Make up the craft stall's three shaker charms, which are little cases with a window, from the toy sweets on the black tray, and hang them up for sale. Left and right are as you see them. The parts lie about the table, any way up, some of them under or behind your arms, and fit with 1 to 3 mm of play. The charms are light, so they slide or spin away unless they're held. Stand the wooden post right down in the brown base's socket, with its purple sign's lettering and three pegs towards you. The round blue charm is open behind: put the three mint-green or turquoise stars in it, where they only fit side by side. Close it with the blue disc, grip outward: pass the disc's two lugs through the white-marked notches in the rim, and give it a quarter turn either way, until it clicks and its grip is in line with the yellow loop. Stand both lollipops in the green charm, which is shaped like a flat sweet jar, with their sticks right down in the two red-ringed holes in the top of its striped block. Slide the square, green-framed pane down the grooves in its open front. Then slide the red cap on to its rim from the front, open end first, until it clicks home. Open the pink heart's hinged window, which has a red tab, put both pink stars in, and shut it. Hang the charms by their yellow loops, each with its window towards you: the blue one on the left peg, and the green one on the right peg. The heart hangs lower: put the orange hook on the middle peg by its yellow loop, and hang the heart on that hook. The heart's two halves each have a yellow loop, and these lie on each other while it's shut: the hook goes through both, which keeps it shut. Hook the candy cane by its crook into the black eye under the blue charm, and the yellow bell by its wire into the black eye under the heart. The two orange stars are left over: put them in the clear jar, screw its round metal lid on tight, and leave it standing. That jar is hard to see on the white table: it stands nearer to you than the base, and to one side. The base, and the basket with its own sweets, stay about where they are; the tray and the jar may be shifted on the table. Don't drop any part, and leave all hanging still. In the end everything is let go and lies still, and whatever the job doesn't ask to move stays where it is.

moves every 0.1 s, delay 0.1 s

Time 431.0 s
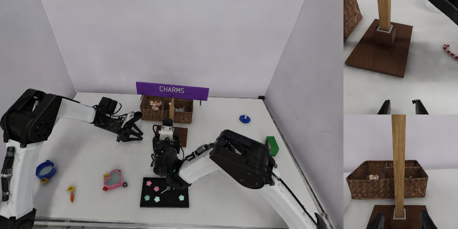C542 R502643391511501599599499489040 L470660393585553504511490401028

L470499486493483515500
L473502486493485513500
L470500483492484514500
L468500481492482516500
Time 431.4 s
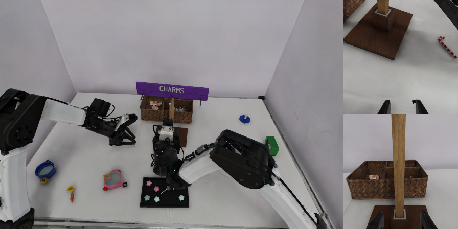C542 R502643391511501599599499489040 L464659387579561511523487404028

L471504483492485514500
L468502480491483515500
L466502479490482516500
L469506480490484514500
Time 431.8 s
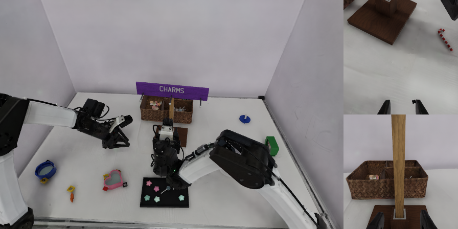C542 R502643391511501599599499489040 L457658380570570515536484408028

L467504476489484516500
L466504474489483517500
L470507477490485515500
L467506473489484516500
